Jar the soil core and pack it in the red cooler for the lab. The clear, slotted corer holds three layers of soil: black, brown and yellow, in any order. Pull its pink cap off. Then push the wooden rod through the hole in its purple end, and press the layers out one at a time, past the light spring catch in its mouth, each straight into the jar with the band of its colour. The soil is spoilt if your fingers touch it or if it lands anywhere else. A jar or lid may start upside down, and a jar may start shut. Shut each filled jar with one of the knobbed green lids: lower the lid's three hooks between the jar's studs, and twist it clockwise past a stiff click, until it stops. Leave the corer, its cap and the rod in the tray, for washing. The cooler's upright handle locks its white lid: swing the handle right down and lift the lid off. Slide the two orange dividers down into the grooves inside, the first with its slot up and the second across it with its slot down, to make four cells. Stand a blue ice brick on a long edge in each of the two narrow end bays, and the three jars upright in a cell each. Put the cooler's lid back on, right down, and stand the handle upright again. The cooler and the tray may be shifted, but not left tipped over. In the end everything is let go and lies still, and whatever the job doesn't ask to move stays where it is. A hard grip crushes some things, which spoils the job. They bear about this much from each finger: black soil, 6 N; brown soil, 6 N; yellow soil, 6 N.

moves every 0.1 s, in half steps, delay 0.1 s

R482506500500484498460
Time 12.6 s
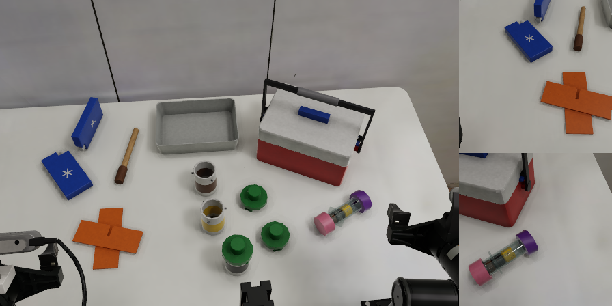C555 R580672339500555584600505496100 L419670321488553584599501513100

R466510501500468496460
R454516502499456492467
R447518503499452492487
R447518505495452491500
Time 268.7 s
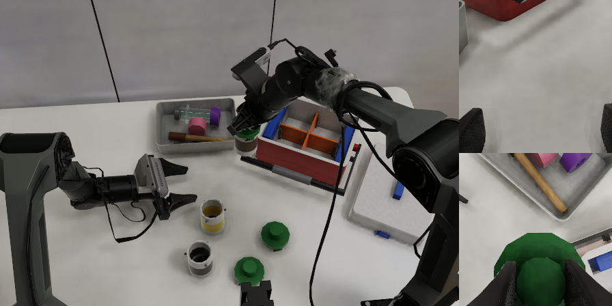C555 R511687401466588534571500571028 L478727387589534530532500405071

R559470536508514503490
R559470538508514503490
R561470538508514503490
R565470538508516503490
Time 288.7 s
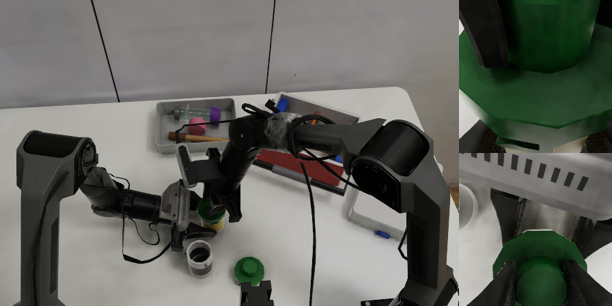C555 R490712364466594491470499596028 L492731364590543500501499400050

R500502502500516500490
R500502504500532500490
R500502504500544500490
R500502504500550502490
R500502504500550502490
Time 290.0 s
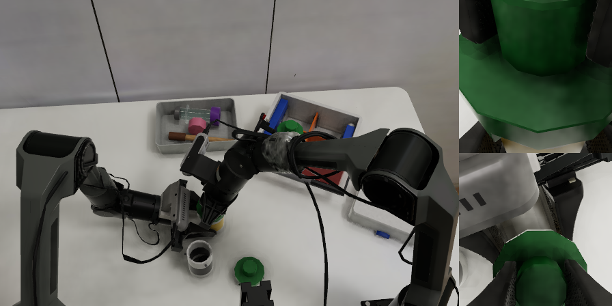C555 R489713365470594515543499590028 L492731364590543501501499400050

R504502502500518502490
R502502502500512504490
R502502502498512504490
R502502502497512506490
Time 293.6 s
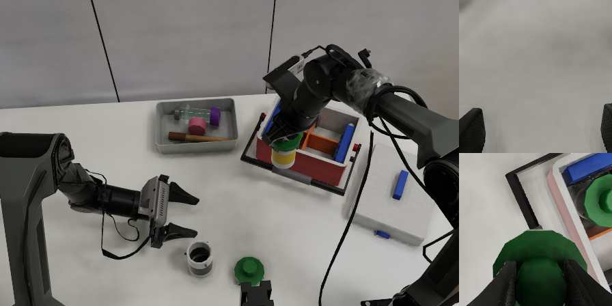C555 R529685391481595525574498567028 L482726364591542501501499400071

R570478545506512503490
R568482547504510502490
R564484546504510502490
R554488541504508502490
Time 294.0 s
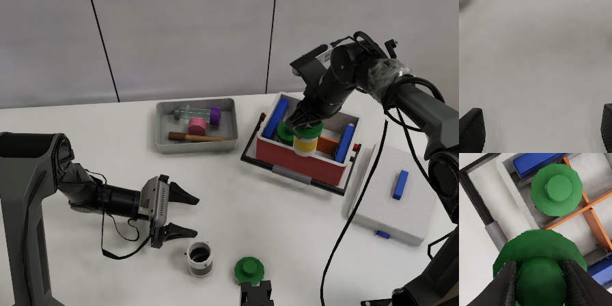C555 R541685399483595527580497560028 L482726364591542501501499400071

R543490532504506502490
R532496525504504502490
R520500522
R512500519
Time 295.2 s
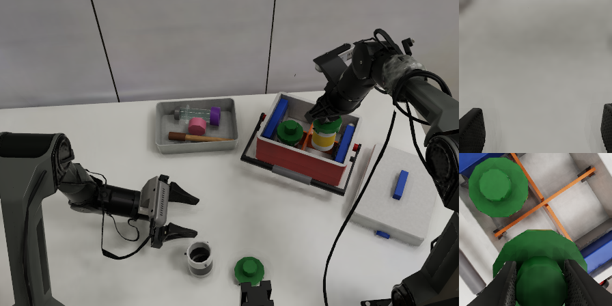C555 R552691406485595528584497554028 L482726364591542501501499400071

R502488504
R500488504
R500488504
R500488504
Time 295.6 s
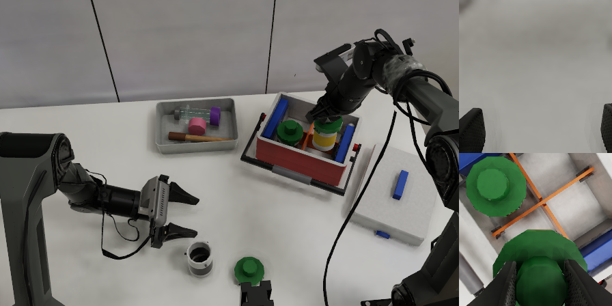C555 R552691406485595528583497555028 L482726364591542501501499400071

R500490504
R498490502
R498490502
R500492502
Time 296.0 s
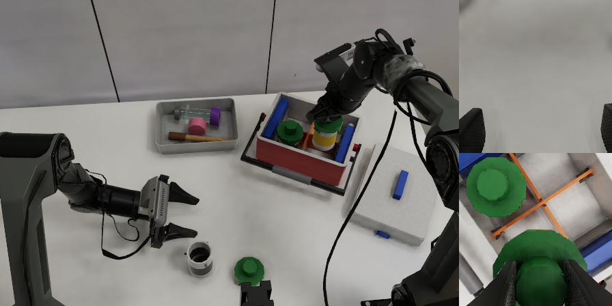C555 R552691406484595528583497555028 L482726364591542501501499400071

R500494502
hold
hold
hold
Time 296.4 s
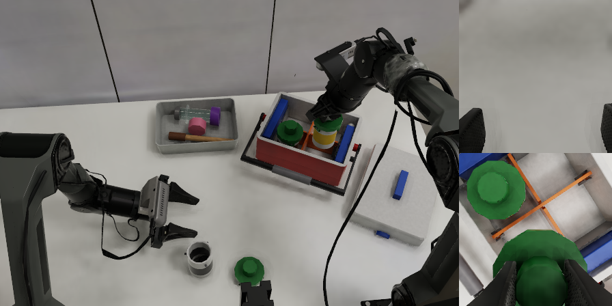C555 R552690407484594529583497555028 L482726364591542501501499400071

hold
R500528500
R498558502
R498578500
R498582500498500502490
R498576498
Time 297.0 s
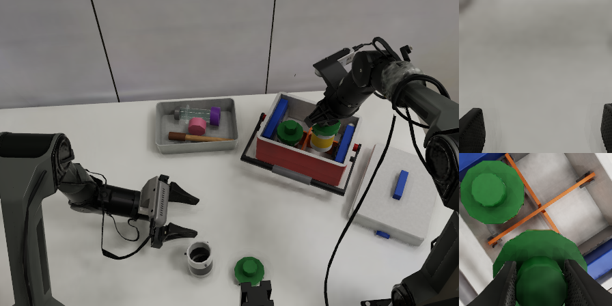C555 R552697407483594531583496555028 L482726364591542501501499400071

R500554498
R500546498
R502542498
R502544496
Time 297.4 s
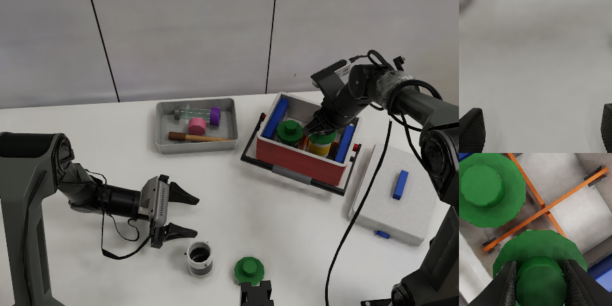C555 R551702407482593532583497555028 L482726364591542501501499400071

R503542494
R501540494
R501538494
R501538494
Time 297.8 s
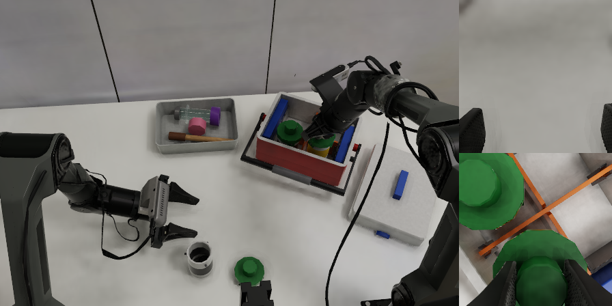C555 R551706408482593532583497555028 L482726364591542501501499400071

R501538492
R501532492
R503526492
R503522492
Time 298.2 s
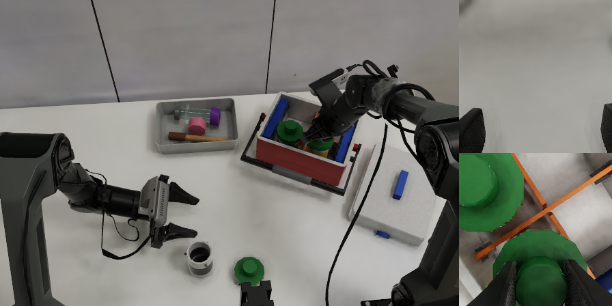C555 R551708408482593532583497555028 L482726364591542501501499400071

R503522492
R503522492
R503522492
R501516492
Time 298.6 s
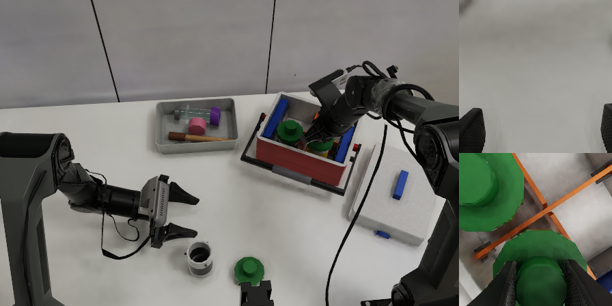C555 R551710408483593531583497555028 L482726364591542501501499400071

R500510496
R500504498
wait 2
R500502498500500500514
R500502498500500500514
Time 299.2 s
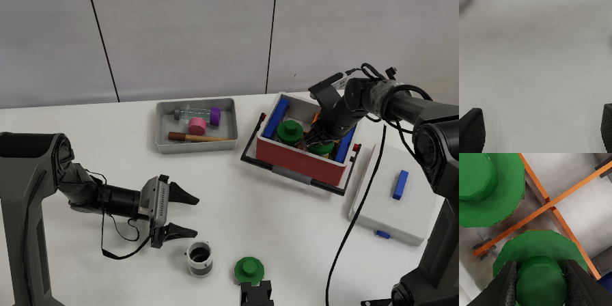C555 R551711407483594530583498555029 L482726364591542501501499400071

R500502498500500500511
hold
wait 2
R501464486 L499460494516502500500
R503426472 L497418490532504499500
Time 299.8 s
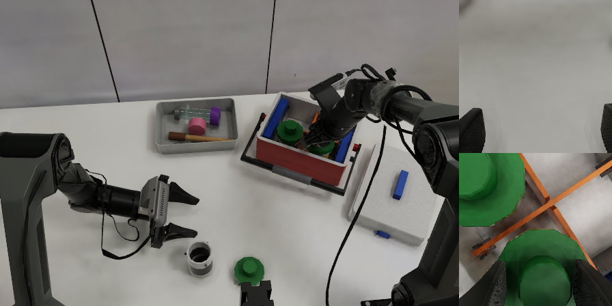C555 R551711407483594530583498555040 L482725364591542501501500400071

R492428455500486500500 L495400487542506500500
R479446446500472500500 L495404487542506500500
R476470452498468498500 L497428490532504501500
R471484445496466498500 L491444469524502502500
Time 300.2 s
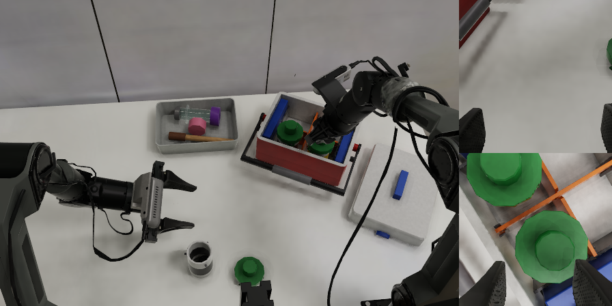C555 R550701401480593530578497563040 L482708362591541508498524403071

R469488443496464498500 L487454449520500502500
R467488443498464500500 L484458440520500502500
R467488443498464500500 L482490436506498503500
R465488440498464500500 L480518432494496501500
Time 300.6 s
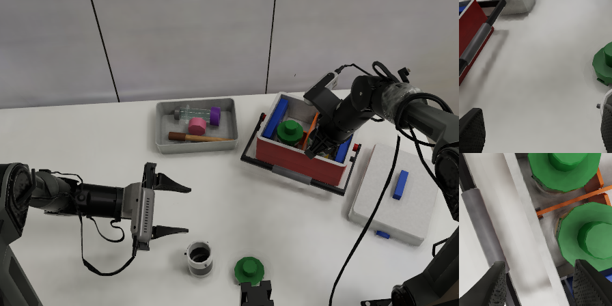C555 R546700393475594524565497576040 L479701353591541512498533406071

R467490443498464500500 L480532434486494503500
R465490440498462500500 L486552453478496502500
R464492436498460500500 L491568471470500499500
R467492443498466500500 L494570483472500499500
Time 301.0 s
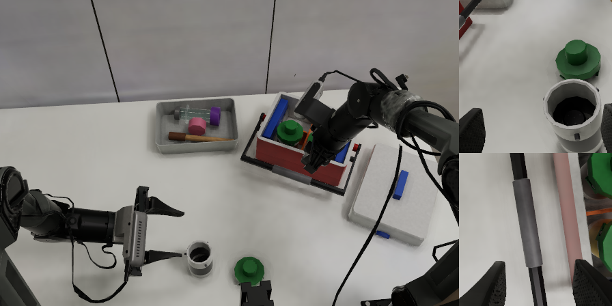C555 R540699384471594519548497588040 L477708343590542508499521402071

R469496443498466500500 L493576487472500499500
R469498443498466500500 L495580489472502499500
R469498443498464500500 L495588493470502499500
R464502432498458500500 L496560500482502500500
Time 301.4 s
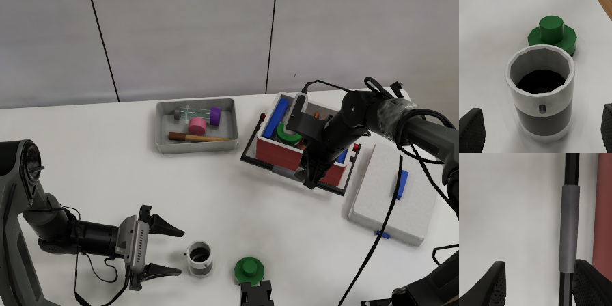C555 R536699376468594513531498595040 L476721340591542500499502400071

R459508424498454500500 L496532502492502501500
R456514417496450498500 L498514504
R456516417496448498500 L498510504
R457520420498448500500 L498510502
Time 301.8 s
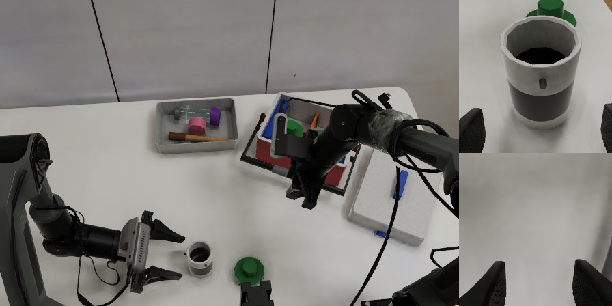C555 R529701365466594504505497600040 L476724340591541499499499400071

R459524420498448500500 L498510502
R461528422498448500500 L498508502
R461532426498448500500 L498506502
R462534432498452500500
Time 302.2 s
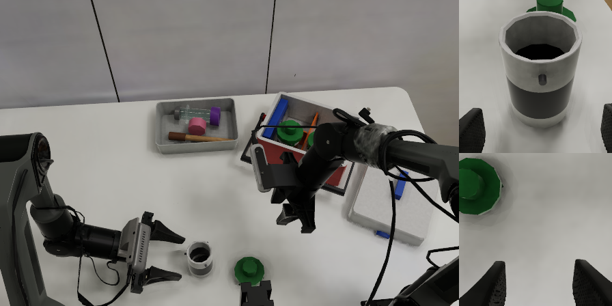C555 R522705353466594493476498597040 L476725340591542498498499400071

R467532441498458500500
R472526451498464500500
R483516468498476498500
R487514473498482498500
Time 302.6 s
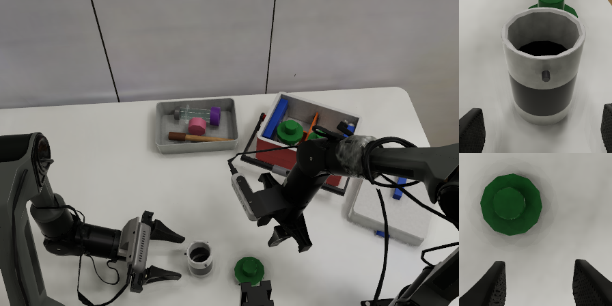C555 R518709346468594487458499591040 L476725341591542498498499400071

R486512475498484498500
R486514475498482500500
R488512477498484500500
R490510479498486500500
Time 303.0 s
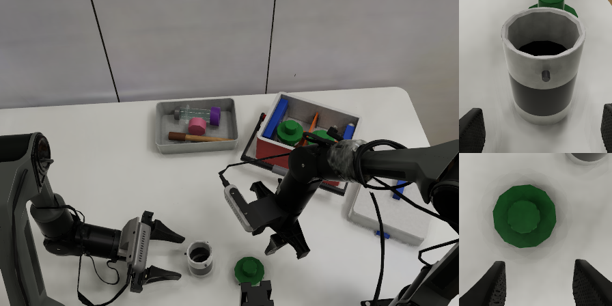C555 R516711342470594483449499586040 L476725341591542498498499400071

R490510479498488498500
R492510479498488498500
R492510479498488498500
R493508485498492500500
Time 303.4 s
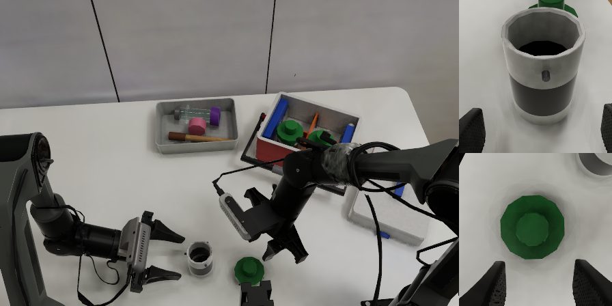C555 R514712339471594481444499583040 L476725341591542498498499400071

R497504490
R499502494
R501504492
R501504492
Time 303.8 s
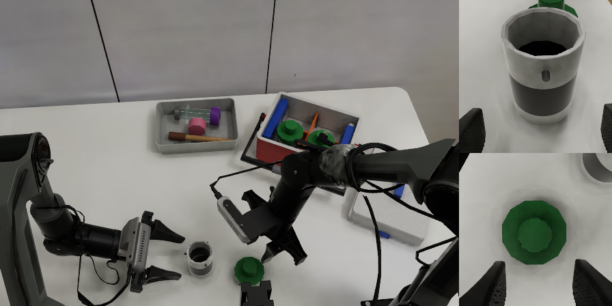C555 R514713339471594481443499582040 L476725341591542498498499400071

R501504492
R501502494
R500502496
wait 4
R493522493500500500512 L518508498
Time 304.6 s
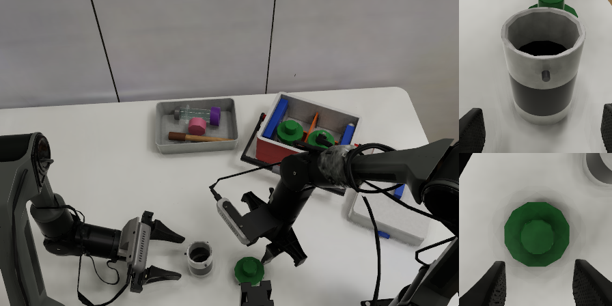C555 R514713338471594481443499582040 L476725341591542498498499400071

R487540489500502500512 L532516497
R483548488500502500505 L538518498
R487538493 L532514501
R488530497 L528510505
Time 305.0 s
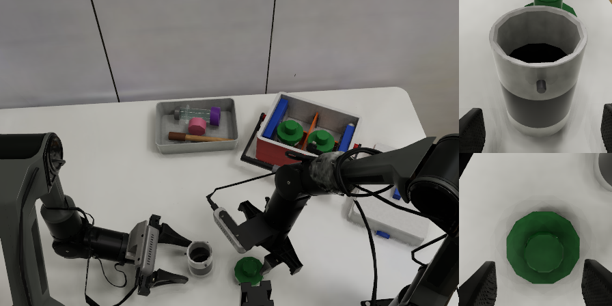C555 R512719336472594479443501582052 L480728340590543497498498400071

R490526497 L524506504
R492524497 L524504504
R494520497 L522502504
R494518497 L520500506
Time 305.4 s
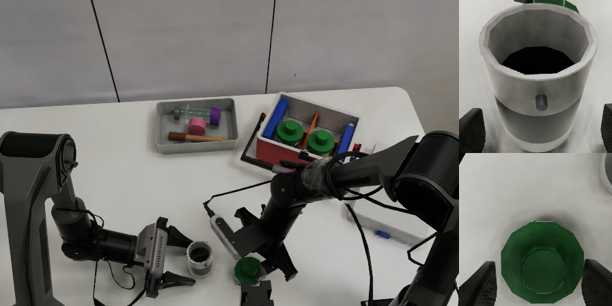C555 R510723335472594480443501582052 L483730339590544497498498400071

R494518497 L518500506
R494518497 L518500506
R496516498 L518500504
R498510500 L514498505
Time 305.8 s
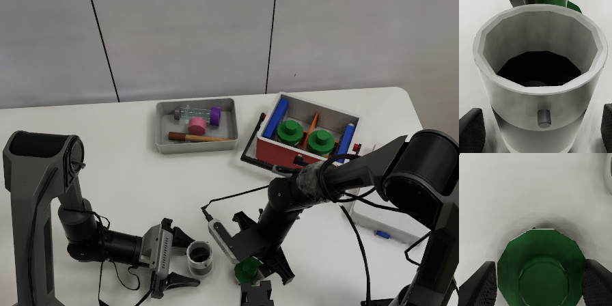C555 R509726335472594480443500582052 L485731339590544497498498400071

R500504500 L510496505
L508494505
L506494505
L506494505
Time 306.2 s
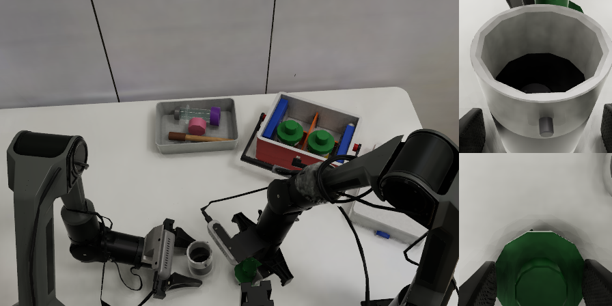C555 R509727335471594480443500582052 L486731340590544497498498400071

L506494505
L506494503
L504496502
hold
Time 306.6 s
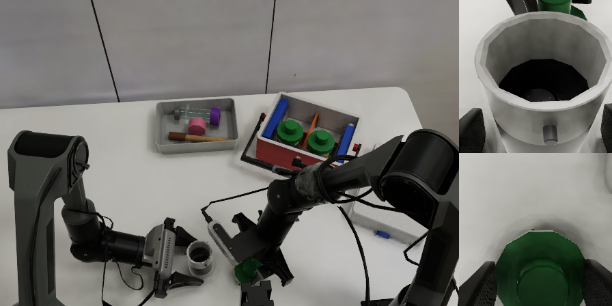C555 R509727335471594480443500582052 L487731340591542498498499400071

hold
hold
R500500500500500500460 L500500500502500500460
R500500500500500500460 L500500500500500500460
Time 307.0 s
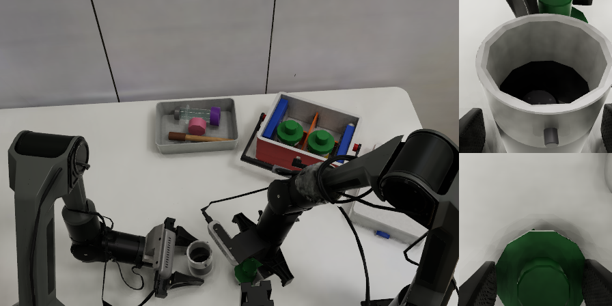C555 R509727335471594480443500582036 L487731340591542498498499400056

R500500500500500500464 L500500500500500500460
R500500500500500500474 L500500498500500500460
R500500500500500500474 L500500498500500500460
R500500500500500500474 L500500498500500500460
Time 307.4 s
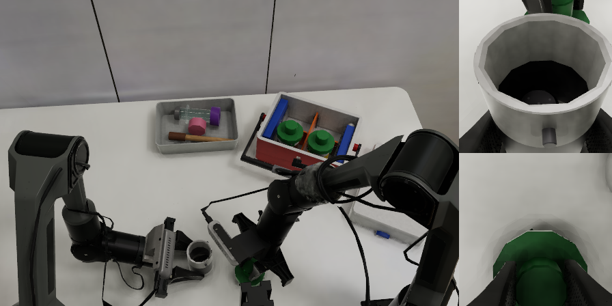C555 R509727335471594480443500582027 L487731340591542498498499400050

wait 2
L507474515
L515450530
L513454529
L520470544
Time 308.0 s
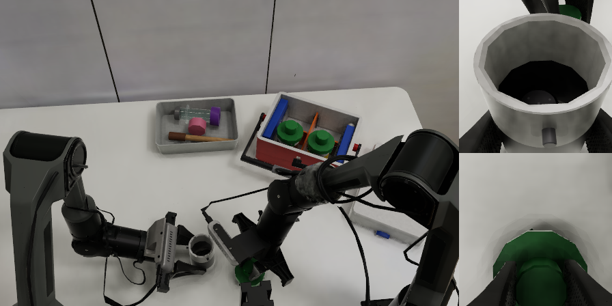C555 R509727335471594480443500582027 L488726343591542499499499400050

L527484559500504502490
L532488569
L535486576
L535488576500502502490
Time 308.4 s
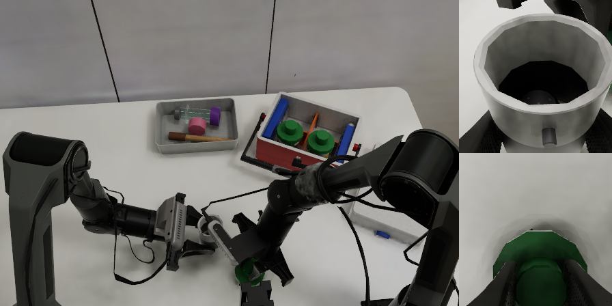C555 R509727335471594480443500582027 L494723354591541498498500400050

L533490573
R504472502502502500490 L533494573498504502490
R510444503504504500490 L535494576
R514424501504506502490 L535494574
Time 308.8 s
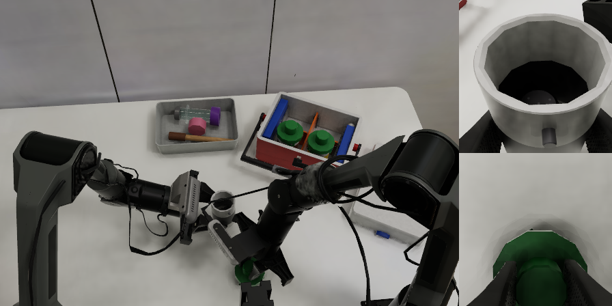C555 R510725335471594482444499583027 L500721367591541496496500400050

R528418501504510502490 L541496558
R540420502506516503490 L548498545500502504490
R552422503508520503490 L555500537
R544444504506516501490 L542502528
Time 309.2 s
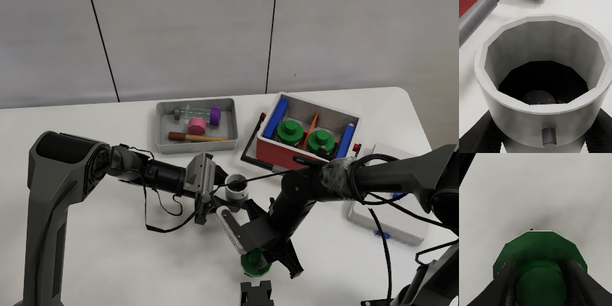C555 R514711335467594488450494586027 L508721375591541494494500400050

R546446506508516501490 L538506498
R549440509508520503490 L539512472
R555430509510522503490 L547516454
R543444508508518501490 L535510465
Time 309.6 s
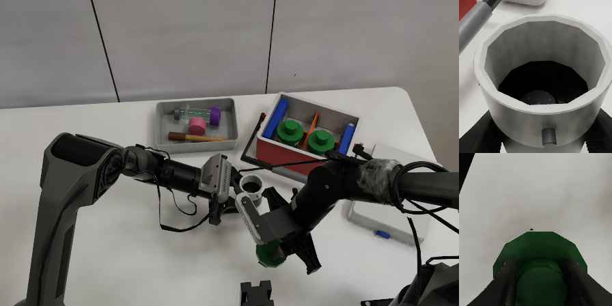C555 R521701337464593496458488590027 L515723371590542493493498400050

R531454531508520501490 L531512467
R523458554510522503490 L531518467
R514454568512524505490 L531520465
R495472576513524507490 L522528478
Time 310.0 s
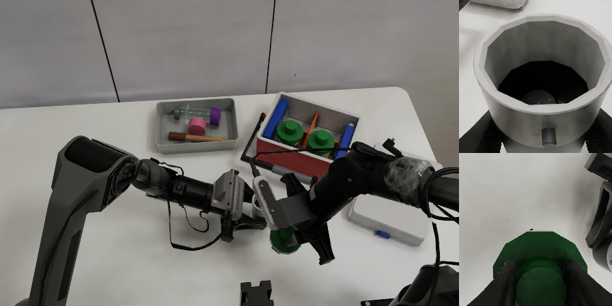C555 R526696342464593504468484593027 L521725363591542493493499400050

R483492579514522505490 L511536493
R475506578514522505490 L502536502
R475506570512518505490 L500530504
R481514550510512505490 L499514506
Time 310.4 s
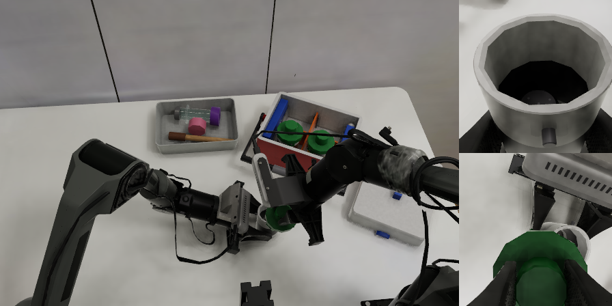C555 R523696351463592511477479595027 L522730361590542494493499400050

R489522535508508503490 L501506506
R492526523506506503490 L499506506
R497526516 L499506506
R497520514 L499506506
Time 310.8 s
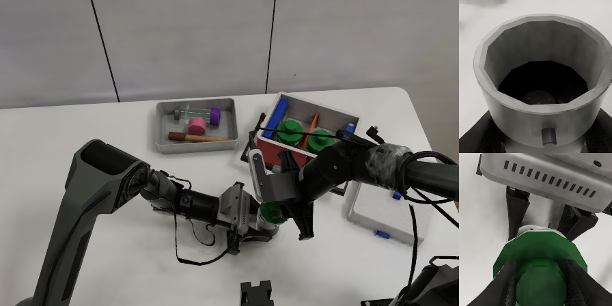C555 R521701356463592516481476595027 L522731361591542494494500400050

R497516512 L499506506
R497514512 L499506506
R499516512 L500506504
R499516512 L498506504
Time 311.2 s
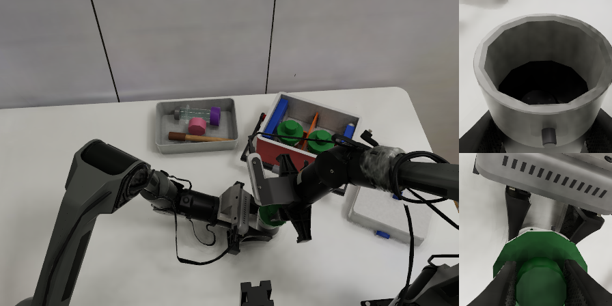C555 R521704356463591516481476595027 L522731362591542494494500400050

R499510512 L498506502
R499504510 L498504502
R499500510 L498506502
R499500508 L498506502
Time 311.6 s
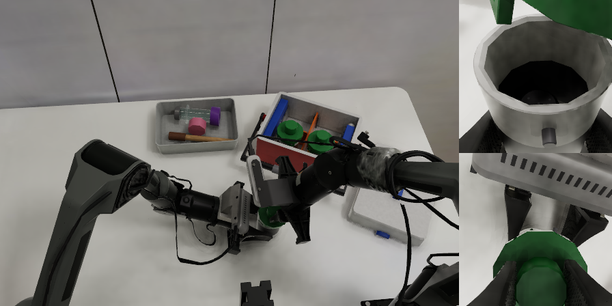C555 R521705356462591516481476595027 L522731362591542494494500400050

R499500508 L498504502
R499498508 L498504502
R499498506 L498504502
R499498506 L498504502
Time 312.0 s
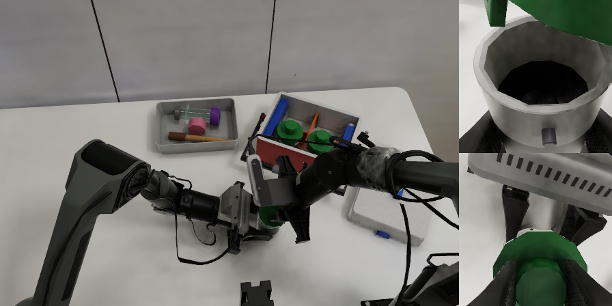C555 R521706357462591516482475595027 L522731362591542494494500400050

R500498504 L498504500
L498504500
L498504500
L498504500
hold
R496504504500504504490
R493510505501506508490
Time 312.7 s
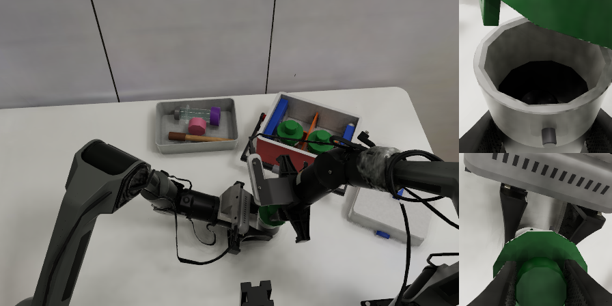C555 R521706358462591517483475595027 L522731362591542494494500400050

R495512506501506508490
R500518500
R502520498
R502516496
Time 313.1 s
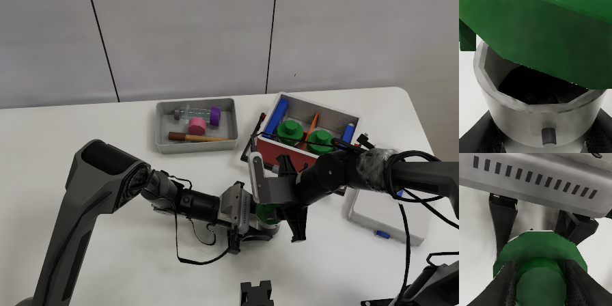C555 R520707359459589519487474596027 L522731362591542494494500400050

R504510496
R504508496
R505510494
R505510494
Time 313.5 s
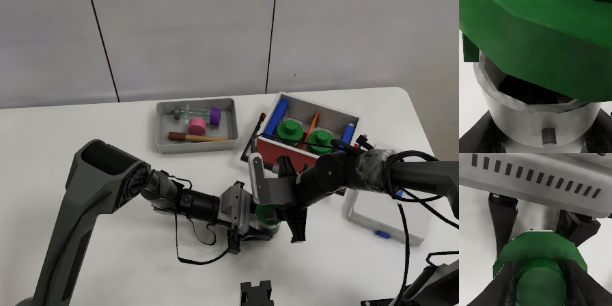C555 R520708359458589519487474596028 L522731362591542495494500400050

R504508496
R504508496
R505508494
R505510494
R502508496
hold
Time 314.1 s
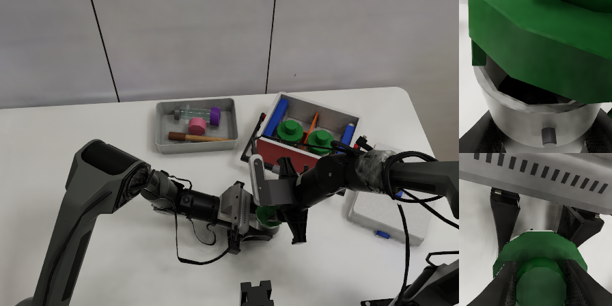C555 R520709358459589518487474596028 L522731362591542495494500400050

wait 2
R498500502
R497500508
R497500514
R496498522
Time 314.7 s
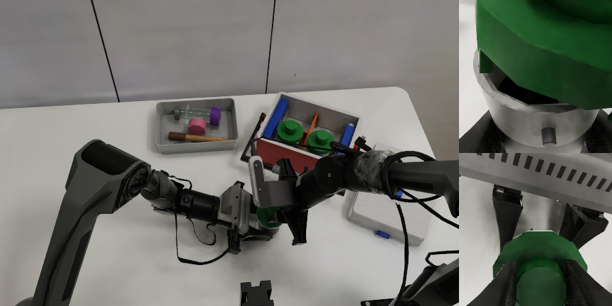C555 R520709358459590518486475596028 L522731362591542495494500400050

R496496526496502500490
R494496524492502499490
R494498520484500498490
R494498520480500498490
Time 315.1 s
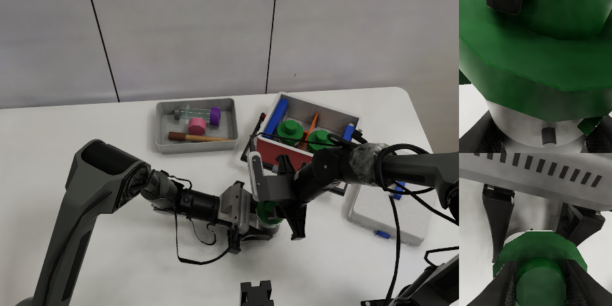C555 R520710361461591514486479597028 L522731362591542495495500400050

R495502514478500500490
R495506510478500500490
R495504508484500500490
R496504504488500501490
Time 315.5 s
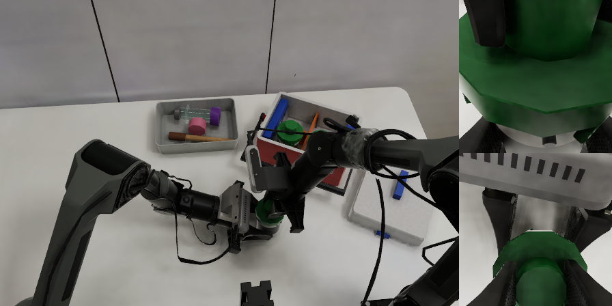C555 R520712362462593501486493599028 L522731362591542495495500400050

R496506500490500499490
R496508498490500499490
R496506498492500499490
R496506498
